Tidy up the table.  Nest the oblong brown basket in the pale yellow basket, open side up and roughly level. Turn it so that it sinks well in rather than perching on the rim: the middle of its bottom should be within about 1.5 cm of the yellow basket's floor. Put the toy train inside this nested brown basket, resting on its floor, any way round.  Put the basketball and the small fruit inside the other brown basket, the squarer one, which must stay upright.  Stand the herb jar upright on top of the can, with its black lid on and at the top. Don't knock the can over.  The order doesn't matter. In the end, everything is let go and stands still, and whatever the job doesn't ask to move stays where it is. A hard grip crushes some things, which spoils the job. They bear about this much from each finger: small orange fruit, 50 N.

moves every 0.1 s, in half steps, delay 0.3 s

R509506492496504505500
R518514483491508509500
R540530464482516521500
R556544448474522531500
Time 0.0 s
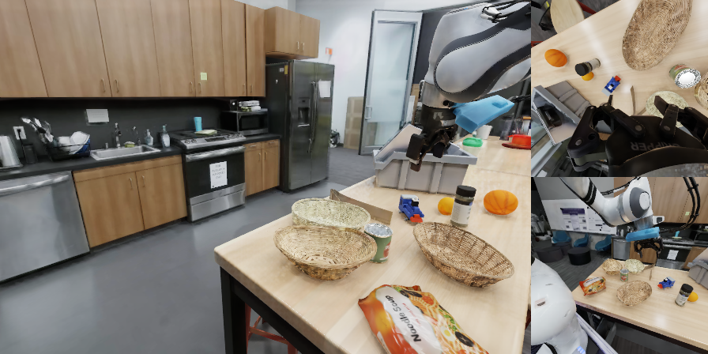C518 R608545411515595528415527455088e627459279

R575562429467528544460
R587572417466532554460
R592582410467534560460
R591586405471536562468
R583586410474534560477
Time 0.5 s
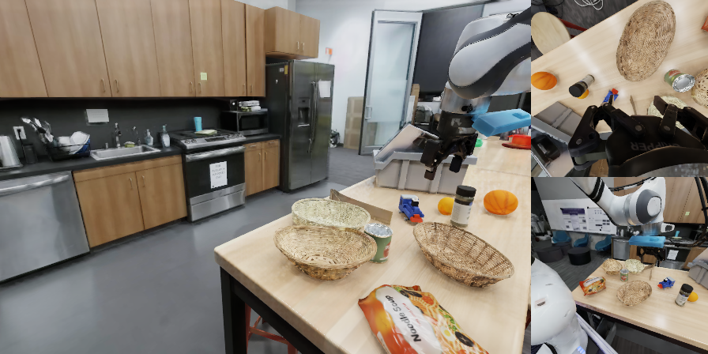C518 R617553404502599514406506465082e630459279

R573584418479532557486
R553572438485524547500
R539562455489518538500
R519548473493510524500
R508538486495506516500
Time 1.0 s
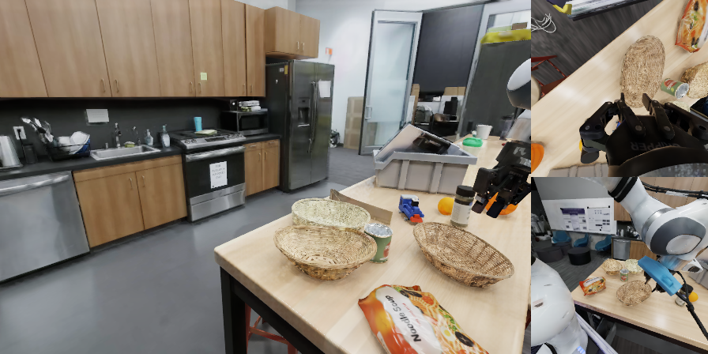C518 R635570388466594500406466491044e636460279

R500522496498502508500
R497510499
R497502502
R496498505
R496496505
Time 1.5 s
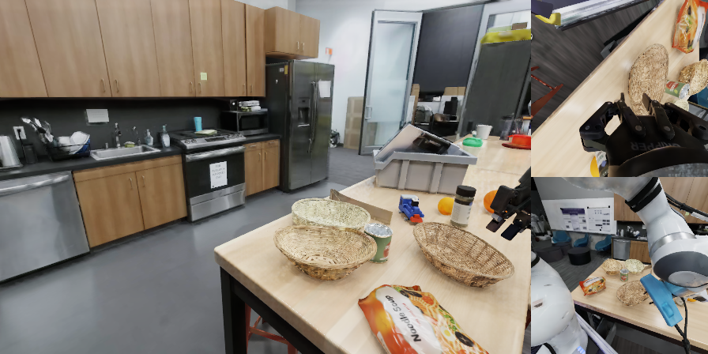C518 R639579383454589498411454499044e637459284

R496496505
R496496505
R496496505
R496496505
R497498504
R497498504
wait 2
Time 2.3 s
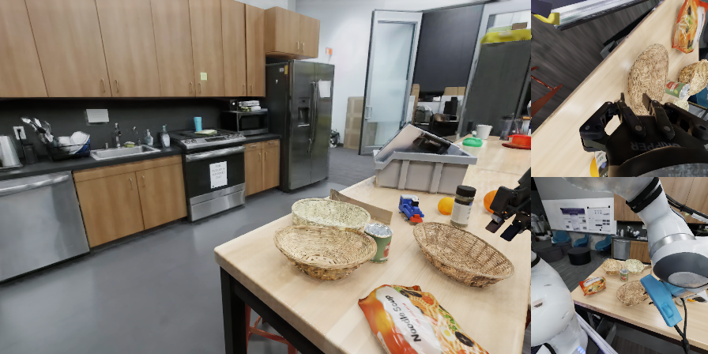C518 R639579383453588498412453499044e637459285

R491514500
R484528500
R479542500
R477550499
R481548499
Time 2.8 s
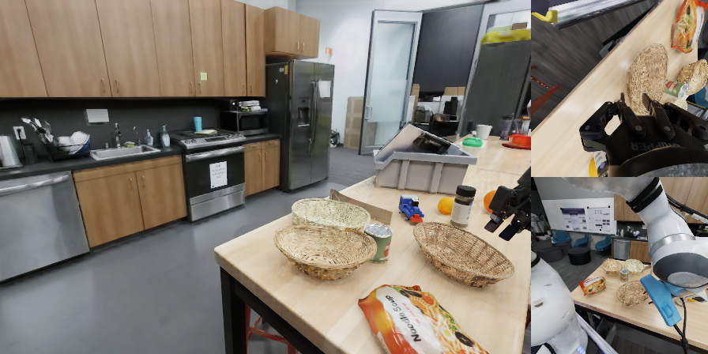C518 R638579383452588499412452498044e637459285

R486542499
R491532500
R494526501
R498516501502502499460
R501512502502502499460
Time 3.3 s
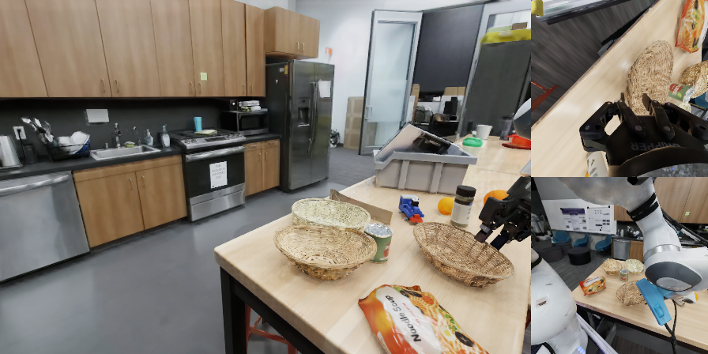C518 R634586383452588498412452498044e636459289

R503508501502502499460
R503506501502502499468
R503506501502502499477
R501506502502500499487
R501506502502500499495
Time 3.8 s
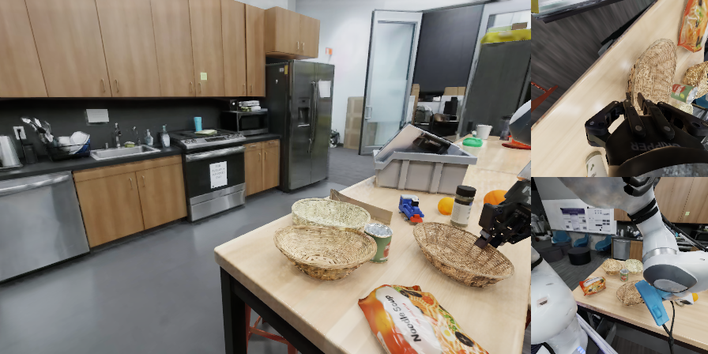C518 R633588383452588498412452499018e636459291

R500506500502500499495
R501506502502502499495
R501504502
R501504502
R502504499
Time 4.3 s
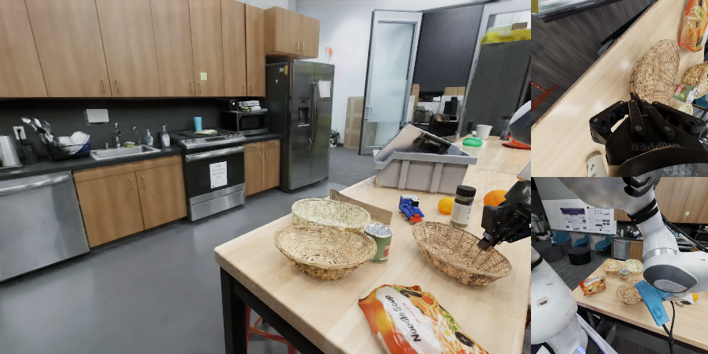C518 R633588383452588499412452499005e636459291

R502504499
R501486502
R500468504
R497446527501494497495
R492424548499490498495
R484418589499478498495
R478424625496470497495
R466444652494462494495
R459466669492456493495
R445486673491450491495
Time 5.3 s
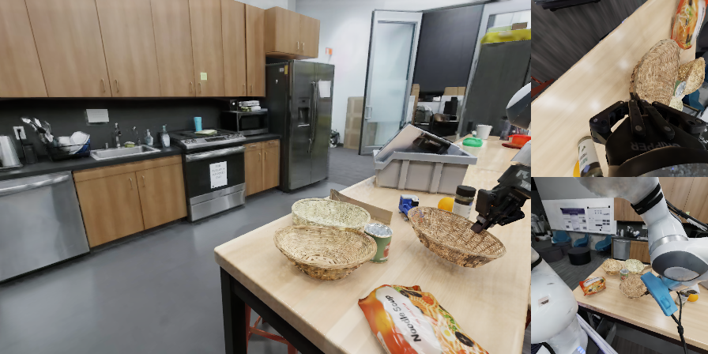C518 R631578391450587498414451491005e635459293

R434496672492446491495
R413502663493442492495
R397500652493440492495
R381500631493440495495
R369498614493442495495
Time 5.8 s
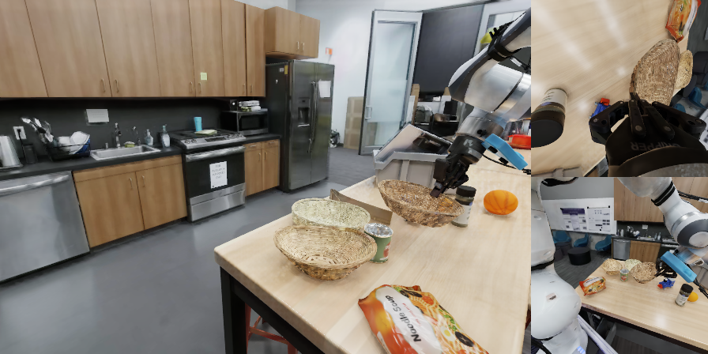C518 R619568419453587486419451468005e622463319

R359500592494446497495
R354502575496448497495
R349508554496450497495
R348514539496452497495
R369526528496460497495
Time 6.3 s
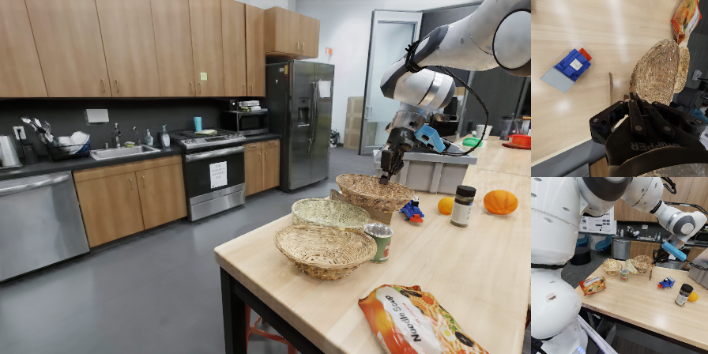C518 R591566439464588469435453441005e607477343

R392540519497466495495
R435552516497476495495
R468558513499484494495
R498552513499490494495
R511542512499494494495
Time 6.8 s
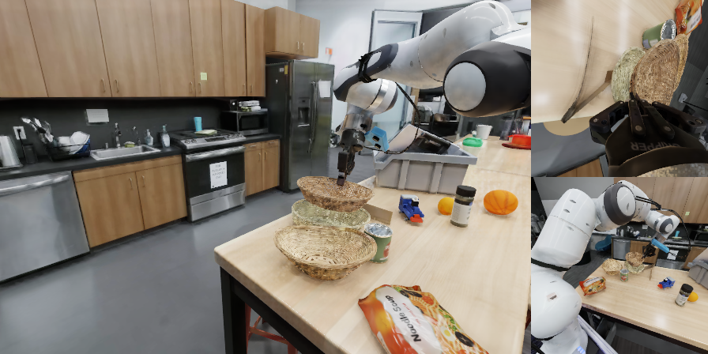C518 R561570444472588460453452426005e598490353

R516530512
R516524512
R516516512
R516510512
R515508510
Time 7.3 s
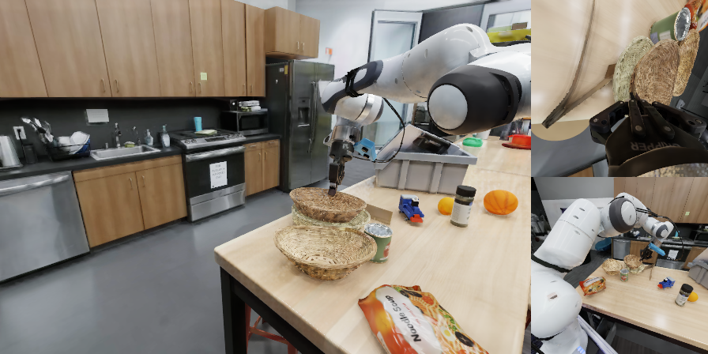C518 R557578444475587458457451424005e596497357

R515506510
R510506510
R509506509
R507506508
R508506507
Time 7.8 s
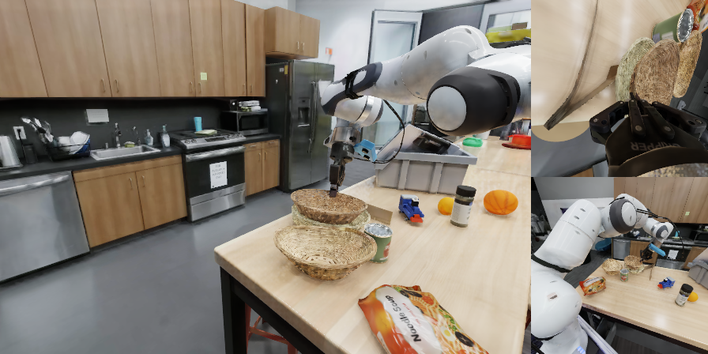C518 R558579444476588458457452424005e596497357

R507504508
R508504507
R508504507
R508506507
R508506507
R507506505
R507504505
R507504505
R508504507
R508504507
R508504507
R507504505
R507506505
R506504506
R505504504
R503504505
R503504505
R505510504498498501495
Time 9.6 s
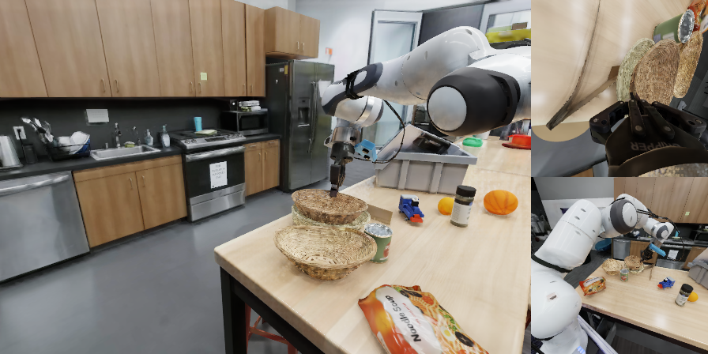C518 R558579445477588458457452423005e596498357

R505516504497496502495
R506520503
R506522503
R505514502497498502515
R503506501498500501515
R503500501498500501514
R502498499498500501506
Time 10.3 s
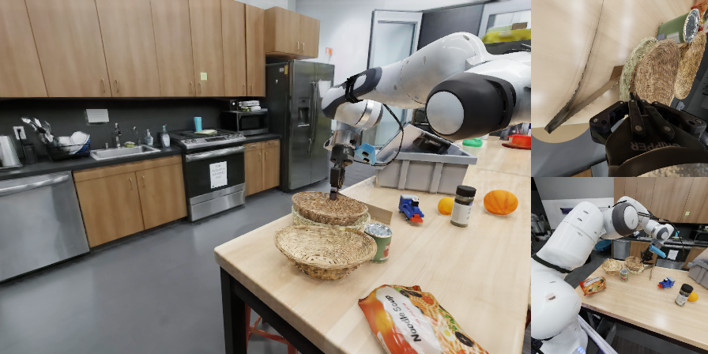C518 R559582445476587457459451423006e596499359

hold
hold
hold
hold
hold
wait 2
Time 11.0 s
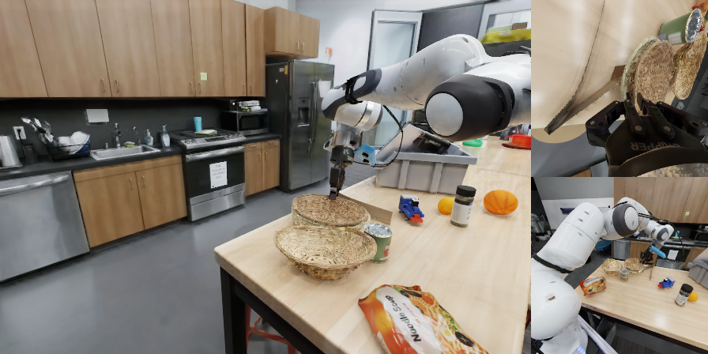C518 R559583445476587457459451423020e597500359

R506484506
R511470515
R532460521504512495500
R553456525508524493500
R587460520513546486540
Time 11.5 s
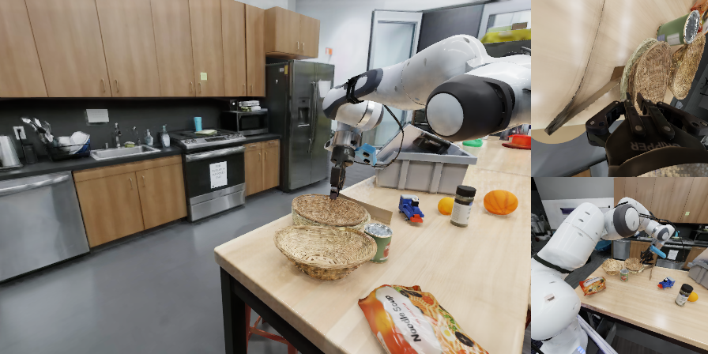C518 R559581445476587456460450423020e597500359

R613460513520564482540
R632464498522576478540
R640468479521582477540
R642476467518586474540
R638486460515586473539
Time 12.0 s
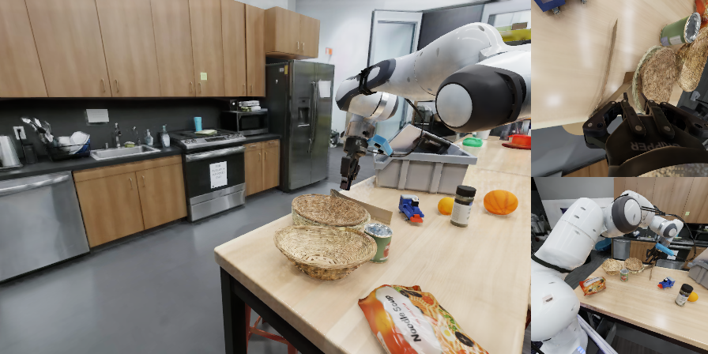C518 R573576454474591469442459430036e601494357

R636498461513588470530
R635506463511588471521
R628512467508582470512
R620514469506578474500
R596516474503564477500
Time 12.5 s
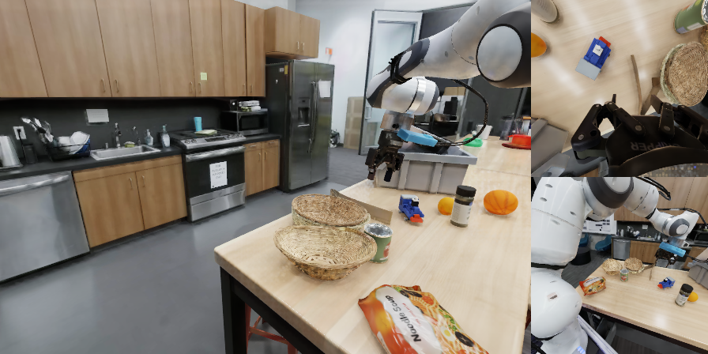C518 R602572456482598492408481466080e605479344

R575518479504552482500
R548520480502538487500
R531522482502528492500
R517518486503518494500
R509512488503512496500
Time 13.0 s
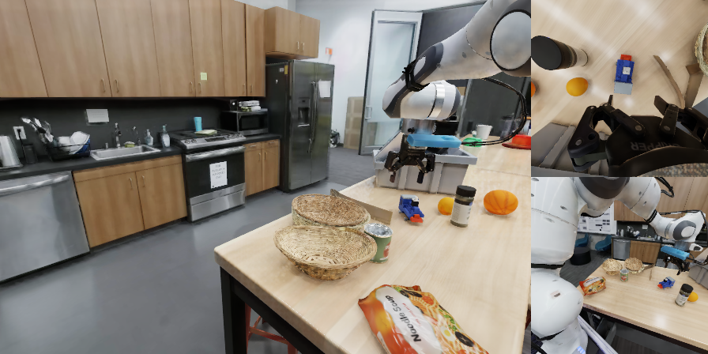C518 R623574455497600498400497505088e606475341

R506508490503508496500
R506506490503508496500
R506504490503508496500
R506504490503508496500
R506504490503506496500
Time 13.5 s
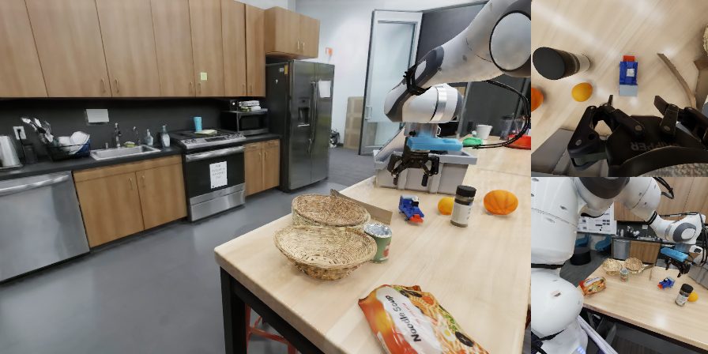C518 R625576454498600498401498512088e606476341

R506504490503506496500
R506504490503506498500
R509504491503506498500
R508504489503506498500
R506504490503506498500
R506506490503506498500
R506506490503506498500
R505506488503506498500
R505504488503506498500
R505504488503506498500
R505504488503506498500
R505504488502506499500
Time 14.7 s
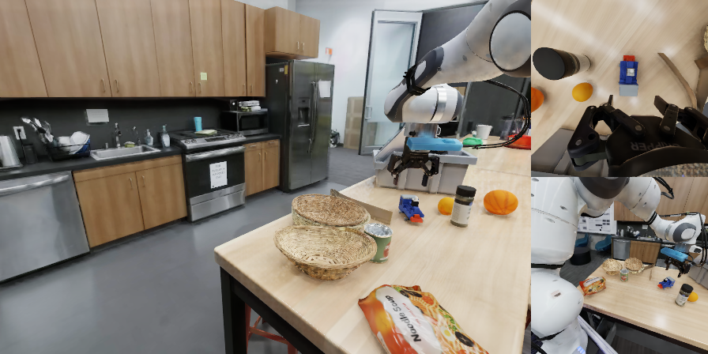C518 R625576454499600498401499512088e606475341

R505504488502506499500
R505504488502506499500
R505504488502506499500
R505504488502506499500
R503502489
R500500491
R496498493
R497494495
R497494495
R497494495
R497494495
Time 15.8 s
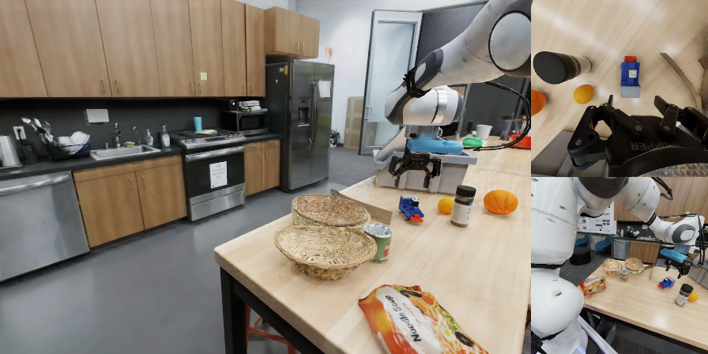C518 R626577453500600499401500514088e606475340

R497510495
R499524494
R499546494
R498562497
R494566501
R494564506
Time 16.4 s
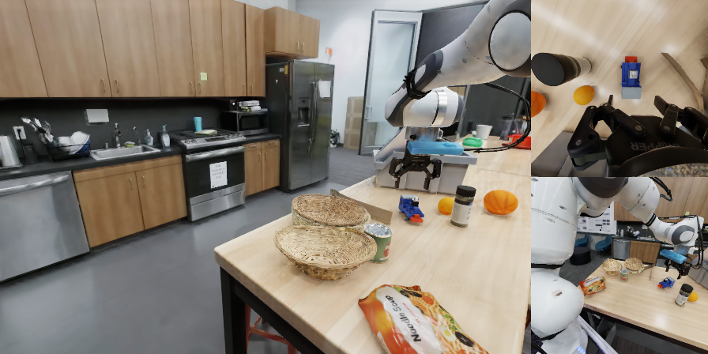C518 R627579453500600499401500515088e605475340

R496552509
R500542512
R501532511
R501526511
R501520511502498503460
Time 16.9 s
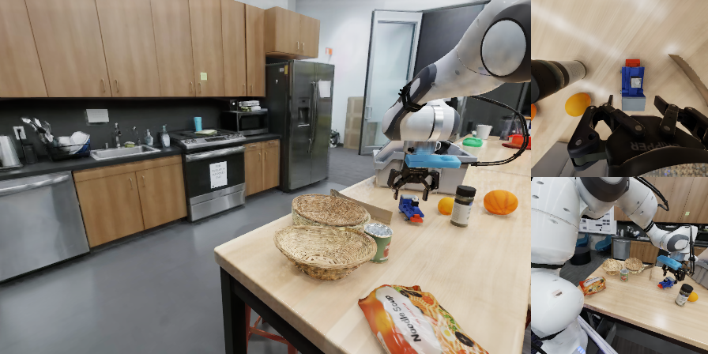C518 R626589451501600499401501516088e604477342

R500516512502498503460
R500512512500498504460
R499512510500498504460
R499510510500498504460
R499510510500498504460
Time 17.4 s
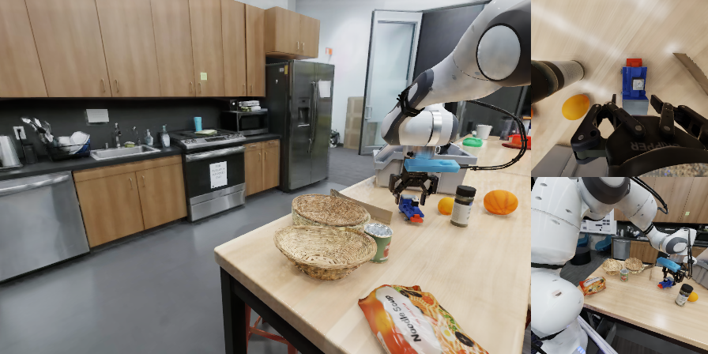C518 R626591451502600499401502516072e604478343

R499510510500498504460
R499510510500498504460
R499510510500498504460
R499512510
R498512508
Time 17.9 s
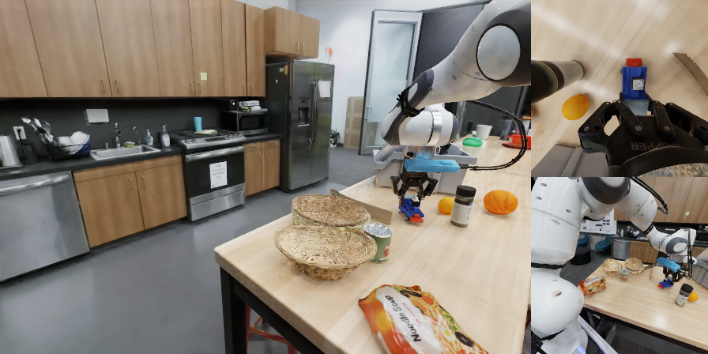C518 R626591451502600499401502517049e604478343

R497512506
R497512504
R495494503
R495478503
R474450499498488501490
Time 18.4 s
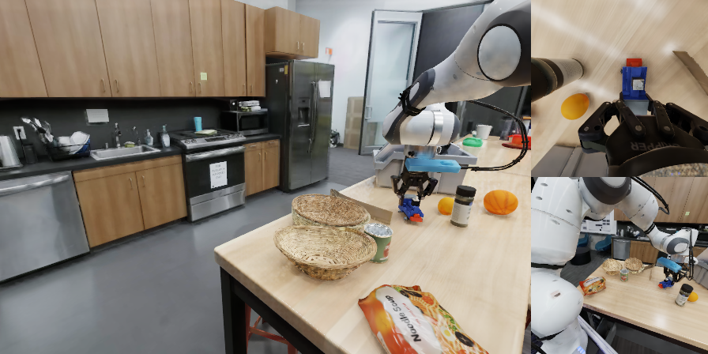C518 R626591452500600500401500517049e604478343

R453426494498480501490
R413406480497464499490
R383396467497452499490
R358402455497442499490
R348410450497436499490
R350426444496434497490
